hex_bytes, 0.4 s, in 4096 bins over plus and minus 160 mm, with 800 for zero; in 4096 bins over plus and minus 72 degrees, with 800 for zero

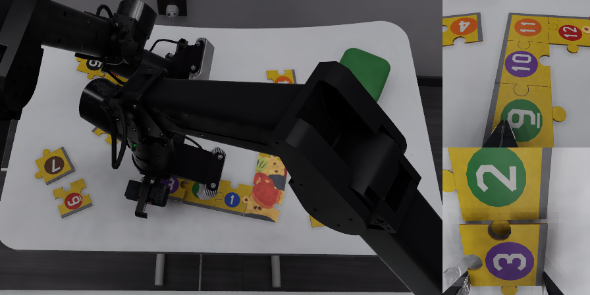R -87 691 265, -2 100 0, -22 0 -98, 52. L -4 699 420, 84 53 -11, -14 2 -99, 0. Camera 711, 2 91 42, 100 -2 0

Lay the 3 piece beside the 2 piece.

7F88068067FF8088008698038007FE7FF7F8803FFF
